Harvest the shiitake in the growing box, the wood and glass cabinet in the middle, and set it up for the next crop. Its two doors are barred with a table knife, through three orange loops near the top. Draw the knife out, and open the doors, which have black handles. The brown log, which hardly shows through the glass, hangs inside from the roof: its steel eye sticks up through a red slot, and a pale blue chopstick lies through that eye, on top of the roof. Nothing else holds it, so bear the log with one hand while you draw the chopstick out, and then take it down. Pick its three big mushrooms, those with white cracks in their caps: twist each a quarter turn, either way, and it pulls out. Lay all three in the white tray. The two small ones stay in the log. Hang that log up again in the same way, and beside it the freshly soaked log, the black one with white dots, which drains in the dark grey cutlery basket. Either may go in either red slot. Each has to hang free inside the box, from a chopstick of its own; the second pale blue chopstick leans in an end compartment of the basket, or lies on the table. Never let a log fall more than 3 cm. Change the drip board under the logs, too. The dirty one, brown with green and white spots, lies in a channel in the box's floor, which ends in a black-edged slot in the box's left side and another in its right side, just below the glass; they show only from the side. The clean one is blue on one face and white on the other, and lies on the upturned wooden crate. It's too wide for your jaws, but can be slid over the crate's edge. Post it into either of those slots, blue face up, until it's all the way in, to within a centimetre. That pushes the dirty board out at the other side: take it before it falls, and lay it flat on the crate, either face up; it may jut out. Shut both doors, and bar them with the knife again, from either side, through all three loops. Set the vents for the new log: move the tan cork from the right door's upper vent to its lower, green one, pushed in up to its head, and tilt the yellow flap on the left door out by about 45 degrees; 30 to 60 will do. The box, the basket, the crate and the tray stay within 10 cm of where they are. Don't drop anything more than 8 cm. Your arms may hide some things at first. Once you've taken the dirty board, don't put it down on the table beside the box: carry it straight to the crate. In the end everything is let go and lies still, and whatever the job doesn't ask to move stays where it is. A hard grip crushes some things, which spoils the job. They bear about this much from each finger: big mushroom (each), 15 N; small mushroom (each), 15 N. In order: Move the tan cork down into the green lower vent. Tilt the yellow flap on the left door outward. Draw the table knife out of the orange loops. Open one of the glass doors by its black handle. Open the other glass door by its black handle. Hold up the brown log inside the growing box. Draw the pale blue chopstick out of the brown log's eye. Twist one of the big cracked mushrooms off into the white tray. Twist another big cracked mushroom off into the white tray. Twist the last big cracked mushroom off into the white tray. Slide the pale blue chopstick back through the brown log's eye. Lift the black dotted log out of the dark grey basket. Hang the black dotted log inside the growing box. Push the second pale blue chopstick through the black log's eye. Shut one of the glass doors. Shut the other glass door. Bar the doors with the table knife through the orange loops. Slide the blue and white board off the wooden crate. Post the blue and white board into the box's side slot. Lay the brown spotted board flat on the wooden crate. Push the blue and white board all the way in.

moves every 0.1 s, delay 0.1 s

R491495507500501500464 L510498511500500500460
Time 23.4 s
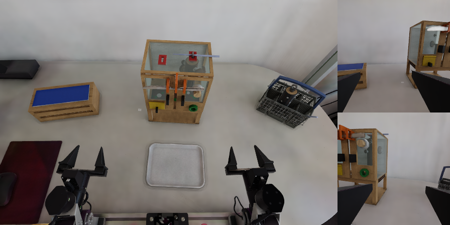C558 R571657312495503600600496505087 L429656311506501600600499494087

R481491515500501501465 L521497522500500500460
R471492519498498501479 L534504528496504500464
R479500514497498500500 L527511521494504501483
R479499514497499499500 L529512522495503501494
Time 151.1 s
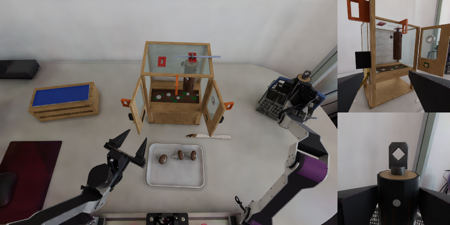C558 R646646384556506583582487445052 L473654323545497589589499455076

R499487500504500499490 L499512499497500502500
R499487500504500499490 L499512499497500502500
R499487500503500498490 L499512499497500503500
R499487500503500498490 L500512499496500503500
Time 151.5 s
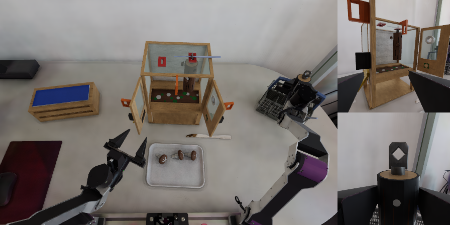C558 R646646384556505583582487445052 L473654323545496589589499455076

R500487500504500499490 L500512499496500503500
R500487500504500499490 L500512499496500503500
R499487500504500498490 L499512499497500502500
R499487500503500498490 L499512499497500502500
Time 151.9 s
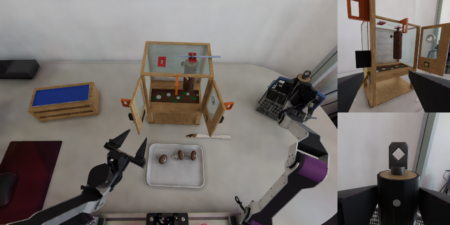C558 R646646384556505583582487445052 L472654323545497589589499455076

R500487500504500499490 L500512500496500503500
R499487500504500499490 L500513499496500503500
R499487500504500498490 L500512499496500503500
R500487500503500498490 L499512499497500503500
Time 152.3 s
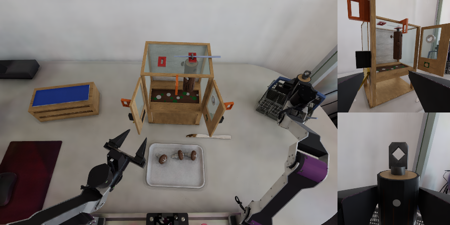C558 R646646384556505583582487445052 L472654323545497589589499455076

R500487500503500499490 L500512499497500503500
R500487500504500499490 L500512499496500502500
R500485500504500498490 L500512499496501502500
R500485500504500498490 L500512499497501503500
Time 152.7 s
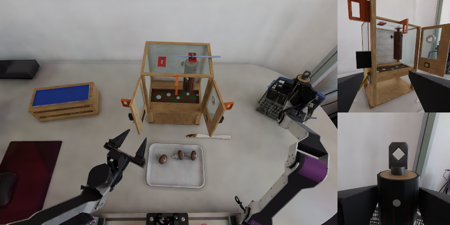C558 R646647384556506583582487445052 L472654323545496589589499455076

R500485500504500498490 L500512499497500503500
R500485500504500498490 L499512500496500503500
R499485500504500498490 L499511499496500502500
R499485500504500498490 L499512499497500502500
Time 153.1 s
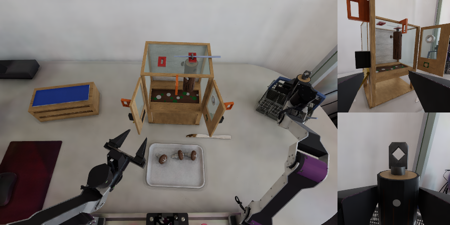C558 R646647384556506583582487445052 L473654323545497589589499455076

R500485500504500498490 L500512499497500503500
R500485500504500498490 L500512500496500503500
R499485500504500498490 L499512500496500503500
R499485500504500498490 L499512499497500503500
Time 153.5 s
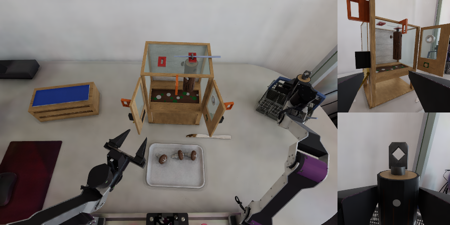C558 R646646384556506583582487445052 L473654323545497589589499455076

R500485500504500498490 L499512499497500502500
R500485500504500498490 L499512499496500502500
R500485500504500498490 L500512499496500503500
R500485500504500498490 L500512499497500503500
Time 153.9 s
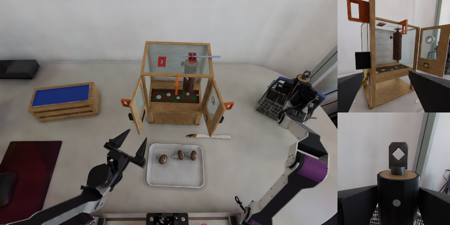C558 R646646384556506583582487445052 L473654323545496589589499455076

R499485500504500498490 L499512500497500503500
R499488500504500499490 L499512500496500503500
R500492500 L500512499496500503500
R500494500 L499512499496500502500
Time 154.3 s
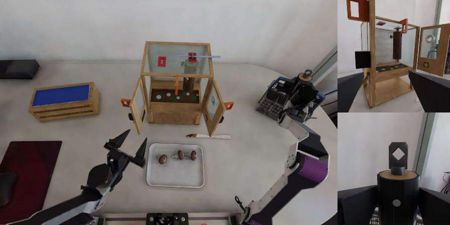C558 R646644384556504583582488445052 L473654323545497589589499455076

R500495500 L499512499497500502500
R500495500 L499511499497500503500
R500495500 L500512499497500503500
R500495500 L500512499497500502500
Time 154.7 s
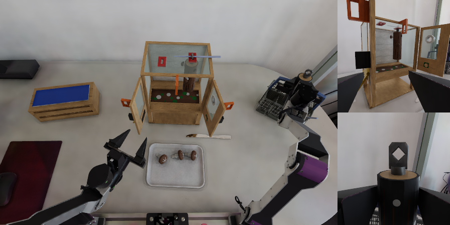C558 R646644384556503583582488445052 L473654323545496589589499455076

R500495500 L499512500496500502500
R500496500 L499513500496500503500
R500497500 L500512499496500503500
R499497500 L499512499496500503500
